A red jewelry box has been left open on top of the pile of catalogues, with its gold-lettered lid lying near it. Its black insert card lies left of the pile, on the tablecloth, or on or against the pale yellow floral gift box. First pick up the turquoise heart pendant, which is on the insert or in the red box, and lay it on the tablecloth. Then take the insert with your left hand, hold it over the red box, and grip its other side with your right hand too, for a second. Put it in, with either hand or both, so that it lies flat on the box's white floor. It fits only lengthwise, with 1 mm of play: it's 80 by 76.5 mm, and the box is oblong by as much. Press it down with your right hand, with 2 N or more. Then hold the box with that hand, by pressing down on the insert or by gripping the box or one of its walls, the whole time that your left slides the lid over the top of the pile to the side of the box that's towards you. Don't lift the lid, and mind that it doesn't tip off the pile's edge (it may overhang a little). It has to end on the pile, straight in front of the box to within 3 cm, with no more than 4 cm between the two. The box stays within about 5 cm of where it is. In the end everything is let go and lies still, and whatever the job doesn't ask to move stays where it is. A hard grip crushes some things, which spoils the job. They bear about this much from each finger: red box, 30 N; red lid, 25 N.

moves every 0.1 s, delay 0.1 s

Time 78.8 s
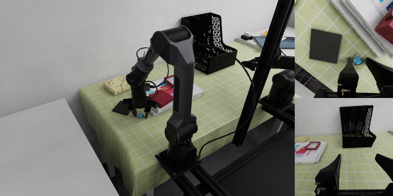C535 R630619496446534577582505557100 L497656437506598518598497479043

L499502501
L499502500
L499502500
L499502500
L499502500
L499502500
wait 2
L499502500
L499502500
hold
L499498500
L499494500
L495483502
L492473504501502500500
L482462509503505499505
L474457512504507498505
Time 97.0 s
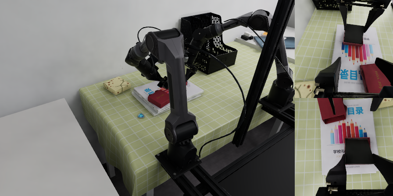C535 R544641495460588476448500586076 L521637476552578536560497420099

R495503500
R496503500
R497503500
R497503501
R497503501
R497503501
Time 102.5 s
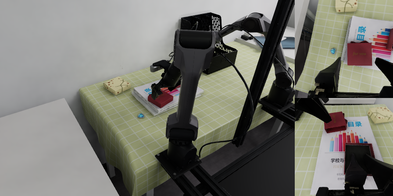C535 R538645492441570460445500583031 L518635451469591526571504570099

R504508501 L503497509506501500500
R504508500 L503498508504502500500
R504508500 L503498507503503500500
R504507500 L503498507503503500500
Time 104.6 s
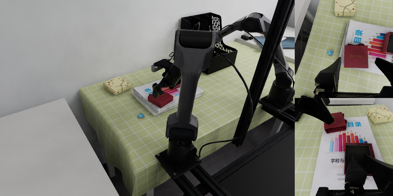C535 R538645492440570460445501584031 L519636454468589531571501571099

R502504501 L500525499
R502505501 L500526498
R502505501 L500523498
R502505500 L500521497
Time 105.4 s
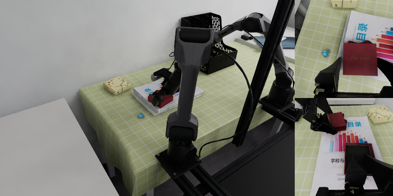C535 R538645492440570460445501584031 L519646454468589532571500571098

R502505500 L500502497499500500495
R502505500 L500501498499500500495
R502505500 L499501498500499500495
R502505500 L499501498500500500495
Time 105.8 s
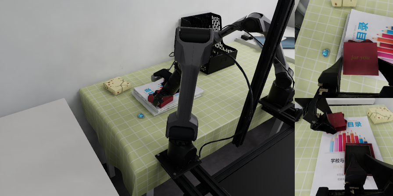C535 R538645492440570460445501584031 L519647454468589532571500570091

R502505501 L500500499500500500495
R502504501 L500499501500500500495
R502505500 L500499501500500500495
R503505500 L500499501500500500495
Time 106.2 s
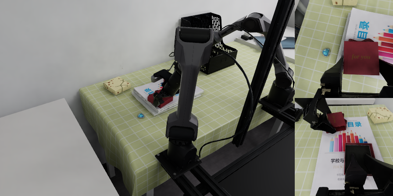C535 R538645492440570460445501584031 L519647453468589531571501571086

R502505500 L500499501501500500495
R502504501 L500499501501500500508
R502504501
R502504501
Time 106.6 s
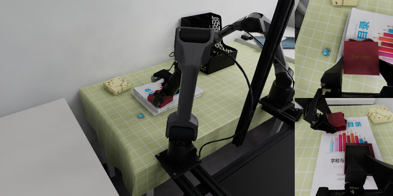C535 R538645492440570460445501584031 L519647453468589531571501571085

R502504501
R502505501 L504500502500501500500
R502505500 L509500504500502500500
R503505500 L521500509500509500500
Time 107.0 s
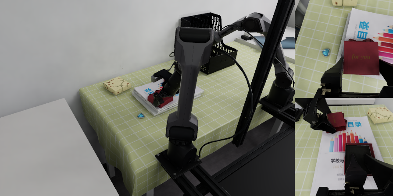C535 R538645492440570460445501584031 L520647453468589532571500570085

R503505500 L532501515500515500500
R502504501 L539500519500518500500
R502504501 L542500521500519500500
R502504501 L543500522500514499500
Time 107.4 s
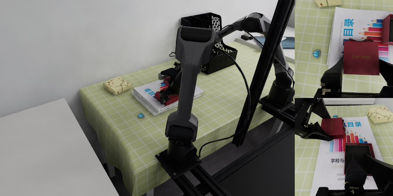C535 R538645492440570460445501584031 L529647458473589536581501559085

R502504501 L543500522500509499500
R502504501 L542500522499504499500
R502505500 L540500522
R502505500 L530500517
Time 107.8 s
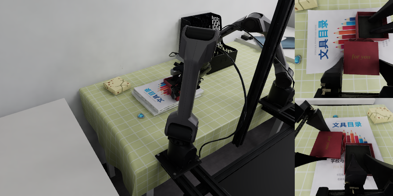C535 R538645492440570460445501584031 L544647467480589540587498549085

R502505500 L522500512
R502505500 L511500506
R502505501 L504501501
R502504501 L500501498
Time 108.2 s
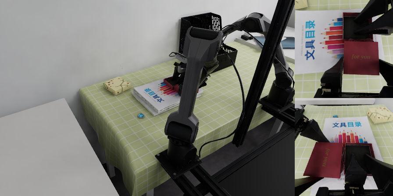C535 R538645492440570460445501584031 L552647471480589540587498549085

R502504501 L499501498
R502505500 L499501498
R502505500 L500501498499499501515
R503505500 L500501498499499501515
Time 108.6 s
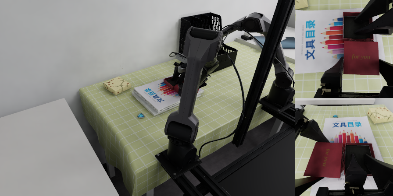C535 R538645492440570460445501584031 L552647471479589539587499549089

R502505500 L500500499500500501508
R502504501
R502504501
R502505500
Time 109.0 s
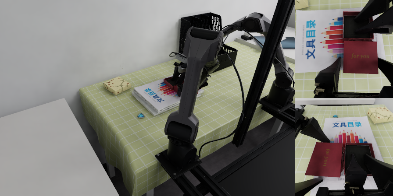C535 R538645492440570460445501584031 L552647471478589539587500549099

R502505500
R502504501
R502504501
R502505501
R502505500
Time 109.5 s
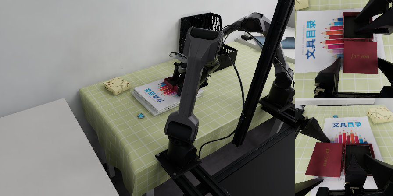C535 R538645492440570460445501584031 L552647471478589539587500549099

R502505500
R503505500
R502505500
R502504501
R500501501 L500497499
R499498501 L500494500
R499488501 L500484500
R498478502 L500475500
R498469502 L499468500
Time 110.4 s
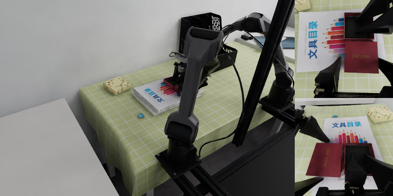C535 R538645492441570460446503584031 L551645470477589539587501549099

R497460501 L496466498
R498451501501498503500 L487469493
R497443501501497505500 L479473488
R500445503501497507500 L475482486
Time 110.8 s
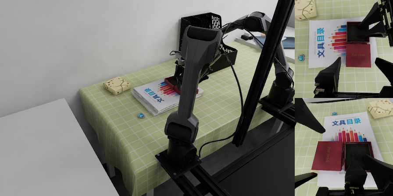C535 R541642494446574461447506585031 L549636469478589540587500549099

R505451506501497507500 L474491484
R507460506501497507500 L482497489
R507466504501497507500 L491498495
R502470499501496506500 L498497499
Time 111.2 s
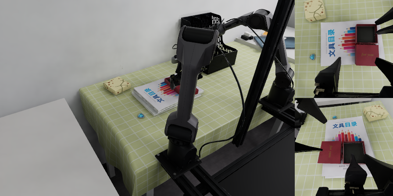C535 R544636498445574461449506585031 L541633464476589538587502549099

R498471496502496506500 L501497501
R495471494502496507500 L501497501
R494471494502496507500 L501497501
R494471494502496507500 L501497502
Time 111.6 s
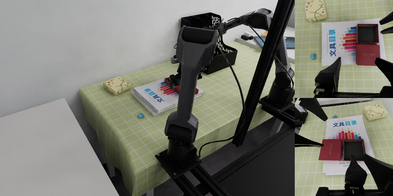C535 R546636498445574461448507585031 L541633464476589538587502549099

R493470495501497507500 L501498502
R493475495501497506500 L501499502
R494482497501498504500 L501499502
R495490498
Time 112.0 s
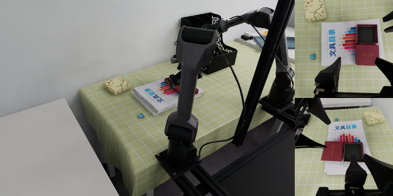C535 R545631498443572460446503584031 L541632464477589538587501549099

R497495498
R498499499
hold
hold
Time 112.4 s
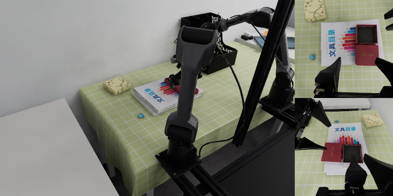C535 R545629498442571461445502584031 L541632464478589539587500549099

hold
hold
hold
hold
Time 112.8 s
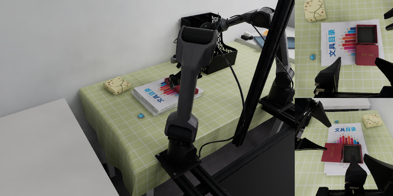C535 R544629497442571460445502584031 L541632464478589539587500549099

hold
hold
hold
hold
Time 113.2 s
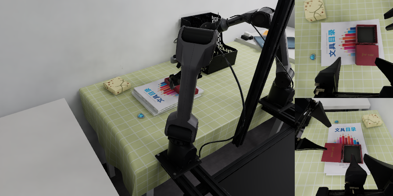C535 R544629497442571461445502584031 L541632464478589539587500549099

hold
hold
hold
hold
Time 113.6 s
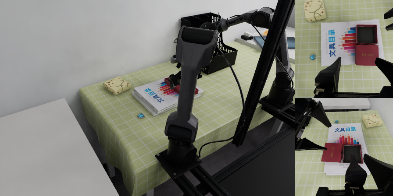C535 R544629497442571461445502584031 L541632464478589539587500549099

done
